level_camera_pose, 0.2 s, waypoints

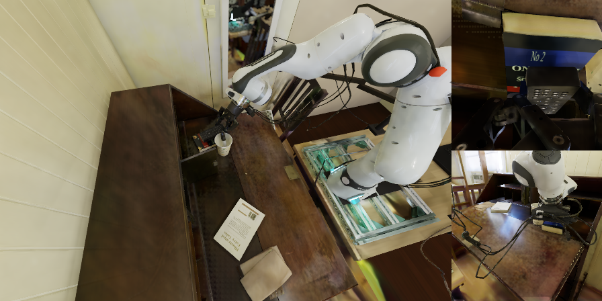R -25 671 555, -57 74 -35, 54 2 -84, 58. Camera 746, 1 85 52, 100 -1 0
R494668389443574465554502416058

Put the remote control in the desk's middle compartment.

R496665387443574463555500416039
